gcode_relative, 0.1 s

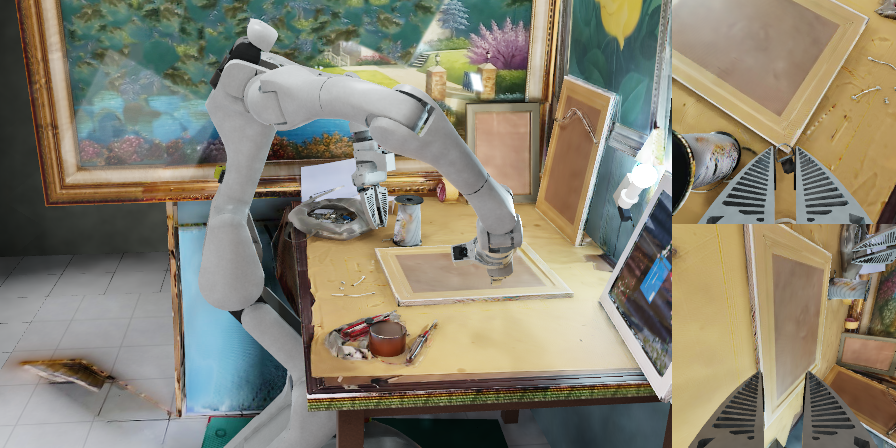R 393 -125 112, 27 77 -58, 1 60 80, 55. L 183 274 94, 14 -24 -96, -84 -54 1, 25. Base. Camera -173 -1702 823, 11 93 -34, 99 -12 0

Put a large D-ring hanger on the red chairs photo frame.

T1 G91 G1 X0.0 Y0.0 Z0.0 A0.0 B0.0 C0.0 S55.0
T2 G91 G1 X0.7 Y-5.0 Z-4.5 A-0.2 B0.5 C-0.3 S20.9
